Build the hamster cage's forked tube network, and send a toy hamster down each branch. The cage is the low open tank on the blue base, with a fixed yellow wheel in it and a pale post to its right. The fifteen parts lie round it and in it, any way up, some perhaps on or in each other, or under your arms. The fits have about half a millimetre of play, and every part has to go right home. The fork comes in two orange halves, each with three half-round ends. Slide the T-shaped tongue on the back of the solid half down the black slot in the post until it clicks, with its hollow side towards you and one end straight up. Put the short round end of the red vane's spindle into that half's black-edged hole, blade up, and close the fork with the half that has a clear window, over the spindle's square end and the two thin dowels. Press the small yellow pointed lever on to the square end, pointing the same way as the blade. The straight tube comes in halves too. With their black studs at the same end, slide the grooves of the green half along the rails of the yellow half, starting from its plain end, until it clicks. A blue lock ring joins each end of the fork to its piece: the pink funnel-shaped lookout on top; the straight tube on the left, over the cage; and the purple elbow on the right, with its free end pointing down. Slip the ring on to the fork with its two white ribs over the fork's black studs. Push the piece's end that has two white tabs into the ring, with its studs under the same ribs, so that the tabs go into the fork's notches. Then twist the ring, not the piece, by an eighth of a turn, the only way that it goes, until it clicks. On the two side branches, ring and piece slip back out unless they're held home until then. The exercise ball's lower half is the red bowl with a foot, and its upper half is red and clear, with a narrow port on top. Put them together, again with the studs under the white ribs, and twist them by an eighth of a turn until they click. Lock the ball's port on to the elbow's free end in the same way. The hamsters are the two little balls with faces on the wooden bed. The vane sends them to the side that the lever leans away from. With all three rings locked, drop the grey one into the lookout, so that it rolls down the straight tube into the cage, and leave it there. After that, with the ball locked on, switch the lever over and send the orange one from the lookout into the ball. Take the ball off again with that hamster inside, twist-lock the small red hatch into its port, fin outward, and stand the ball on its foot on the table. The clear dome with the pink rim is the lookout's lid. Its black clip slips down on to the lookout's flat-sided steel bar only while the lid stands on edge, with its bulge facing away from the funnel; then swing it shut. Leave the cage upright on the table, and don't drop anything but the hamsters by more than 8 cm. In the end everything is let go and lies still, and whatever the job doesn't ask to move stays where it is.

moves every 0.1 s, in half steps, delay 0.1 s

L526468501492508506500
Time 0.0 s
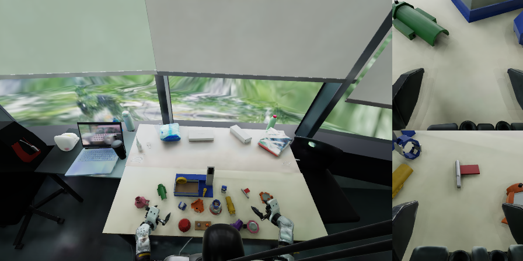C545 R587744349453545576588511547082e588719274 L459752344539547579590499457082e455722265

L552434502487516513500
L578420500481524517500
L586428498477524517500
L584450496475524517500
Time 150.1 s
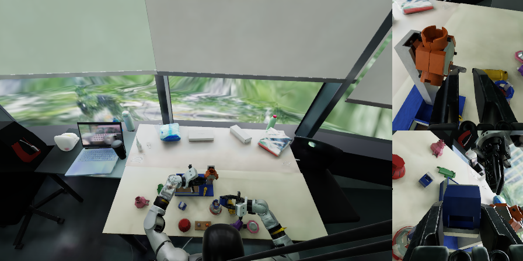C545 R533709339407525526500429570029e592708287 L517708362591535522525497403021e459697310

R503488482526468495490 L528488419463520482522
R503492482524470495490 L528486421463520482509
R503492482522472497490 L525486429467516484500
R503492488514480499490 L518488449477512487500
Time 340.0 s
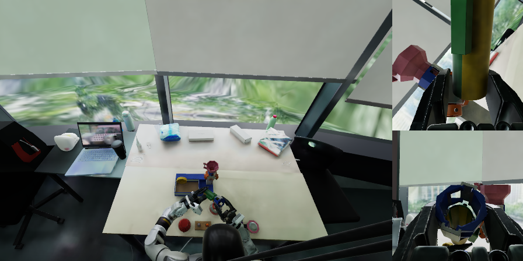C545 R527698336444453568578497562040e576729267 L521711354585474546543583466029e459717297

hold
hold
hold
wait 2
R496504504
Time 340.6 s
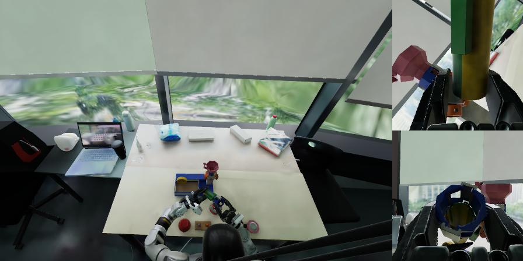C545 R526698336443454568578496562040e575729267 L521711354585474545543583466029e459717297

R494508508
R494510510
R494510508498500500490
R494510508
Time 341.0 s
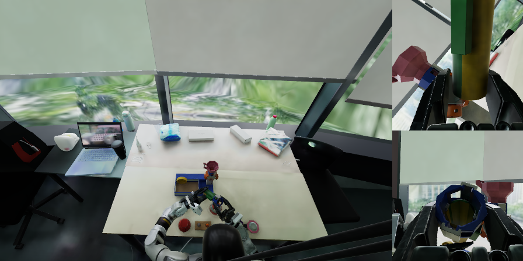C545 R525699337443454568578495562040e575730268 L521711354585474545543583466029e459717297

R496510506
R498508504
R498506502
R498506502
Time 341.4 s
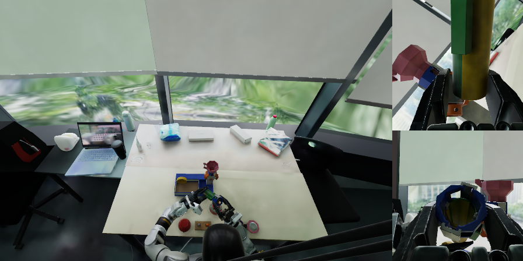C545 R525700338443453568578496562040e574730269 L521711354585475546543583466029e459717297

R498506502
R498506502
R498506502
R498506502
R498504502
R498504502
hold
R498502500
R498500500
R498500500500500500514
R498500500500498500511
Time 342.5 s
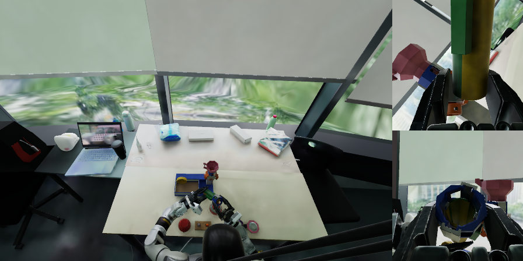C545 R525700338444454568578496562040e574730269 L521711354585475546543583466029e459717297

R500500500500498500508
R502492498 L496504506
R504492498 L496504506
R504492498 L498502506
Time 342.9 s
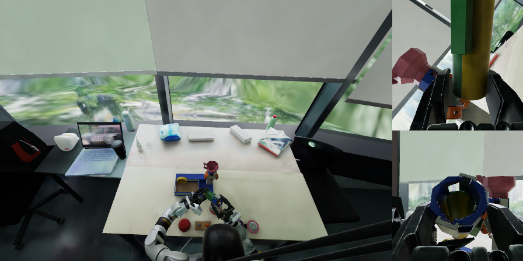C545 R524701338443455569578496563049e574730269 L521711353586474544543583466029e459717297

R504492498 L498502506
R504494498 L496504506
R504492498 L496504504
R504492498 L498504504
R510500490 L498504504
R515506483 L498504504
R519506479 L496504504
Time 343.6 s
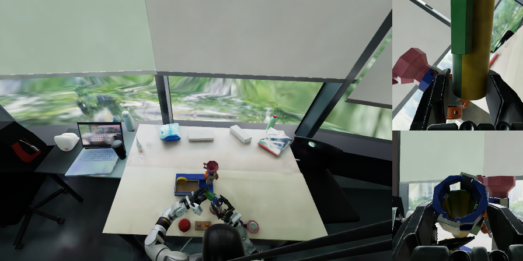C545 R525702337442455568578496563049e574730268 L521711353586474544543583466029e459717297

R515500487 L496504504
R514498489 L496502504
R514500489 L498502504
R515504487 L498502504
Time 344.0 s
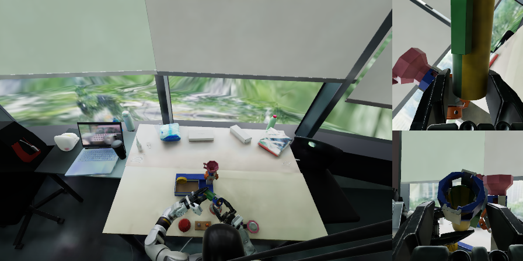C545 R527703335442455568578496563049e575729265 L521711353586474544543583466029e459717297

R515502487 L496502504
R516502489 L498502502
R514500491 L498502502
R510498496 L498502502
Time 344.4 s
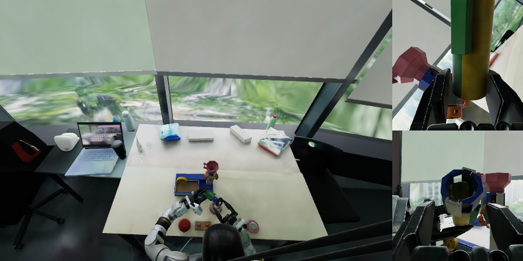C545 R528704333442455568578496563049e576729263 L521711354586474545543583466029e459717297

R508498498
R506498500 L498502502
R506498500
R506498500 L498502502
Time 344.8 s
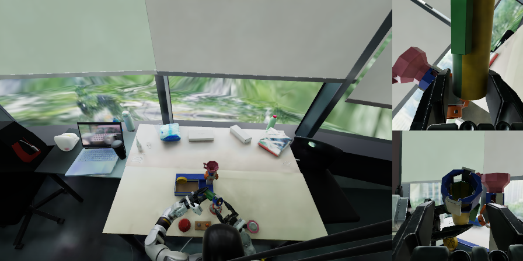C545 R529704333442454568578496563049e576729262 L521711354585474545543583466029e459717297

R506496500
R506496500 L498502502
R506496498
R506496498
R506496500
R506496500
R506496500
R506496500
R506496500
R506496500
R504496498
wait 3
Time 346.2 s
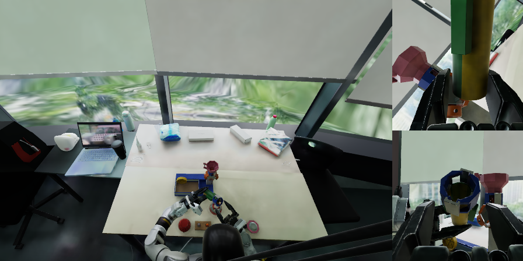C545 R529704332443454568578496563049e576729262 L521711354585474545543583466029e459717297

hold
hold
hold
hold
R498492506504506492511 L471508511492498504490
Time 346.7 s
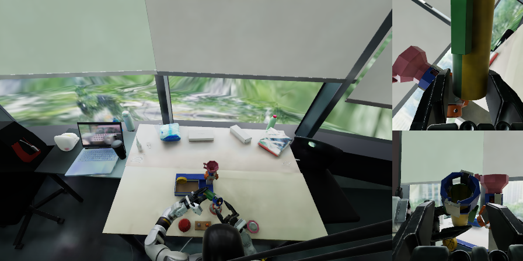C545 R529704332443454568578496563049e576729262 L521711354585474545543583466029e459717297

R494486510507510482511 L445516521484496509490
R491480514513514475506 L425518526478494509490
R492486510509510480500 L451508516484498505490
R495488512511512479500 L451510518480496507490
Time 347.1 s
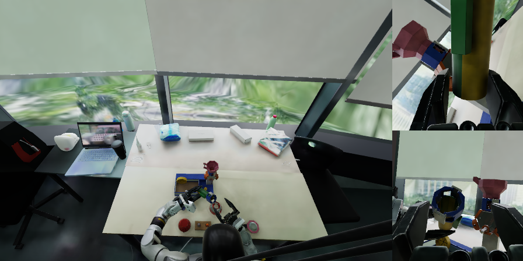C545 R528701334442456569580487559059e577728264 L512715357585484550539583460029e456714297

R493486514513514473500 L443516525475496511490
R493486514513514473500 L441518527477494511490
R491488516515518469500 L441522531473492511490
R491488520516520467500 L440528535467492516490
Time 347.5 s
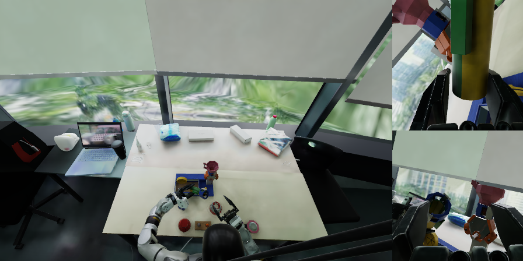C545 R527699336441460570581472552059e578728267 L502718361585498553534579449029e454710297

R493492514513516475500 L455518528475492511490
R493496516513516473500 L459522530473490511490
R491496518516518467500 L459528532469490516490
R487494521520522461500 L460532542463488520490
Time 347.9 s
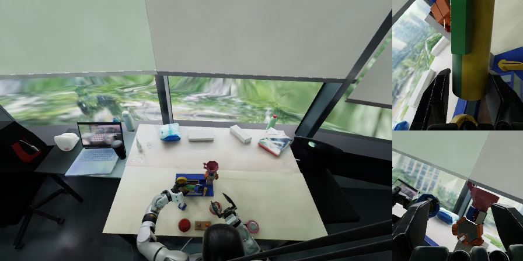C545 R526698339442463573580455541059e578728270 L495723366582515556530572437029e453707299

R489496523520524459500 L464536542461488520490
R489498523520524461500 L476540539459488520490
R489500523520524461500 L486544537457488520490
R489502523520524461500 L500542532459488520490
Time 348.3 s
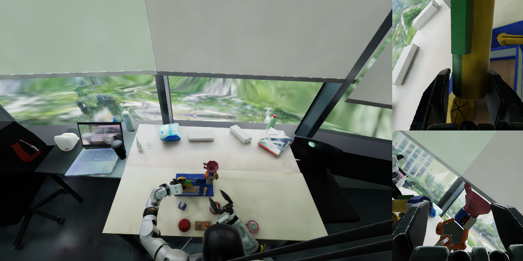C545 R524697343443468576571434525059e578727276 L490729373575537554525560424029e456704304

R489502525520524459500 L509540530463488522490
R491504524520524459500 L515536523469490520490
R491506522520524461500 L517530519473492517490
R491510522520524461500e481502523 L506520510482494511490
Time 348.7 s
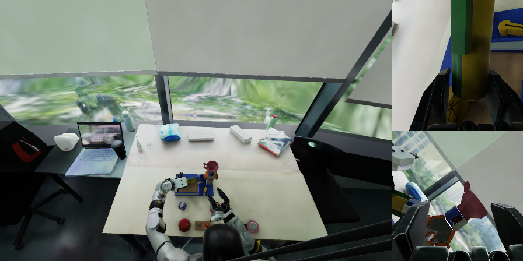C545 R522698346446473580555417509059e578726281 L493734377567555549525545414029e461702310

R489512525520526461500e479504523 L498510504492498506490
R489512525520526459500 L496502502
R489512525522524459500
R489514523522524461500 L502494504
